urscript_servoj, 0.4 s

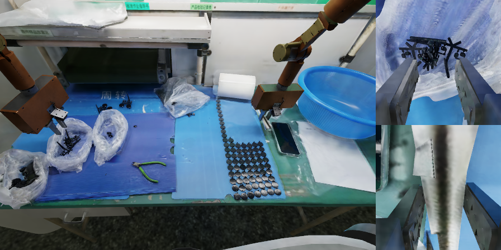R joints 36 77 -80 -94 -2 -24 10, 572 -419 61, 1 6 -100, 1 100 6, 23. L joints -56 52 71 -108 45 -44 -113, 567 328 132, 1 0 -100, -96 29 -1, 22. Base. Head -10 48. Camera 119 -9 582, 66 -13 -74, -17 -98 2
servoj([0.6324, 1.3354, -1.3969, -1.6450, -0.0378, -0.4200, 0.1706]) # right
rq_move(186) # right
servoj([-0.9744, 0.9146, 1.2453, -1.8777, 0.7823, -0.7594, -1.9661]) # left
rq_move(188) # left
set_base([0.000, 0.000, 0.0000])
set_head([-0.1765, 0.8371])

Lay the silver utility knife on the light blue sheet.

servoj([0.6327, 1.3628, -1.3313, -1.6685, -0.1358, -0.4294, 0.1782]) # right
rq_move(255) # right
rq_move(189) # left
set_head([-0.1751, 0.8353])
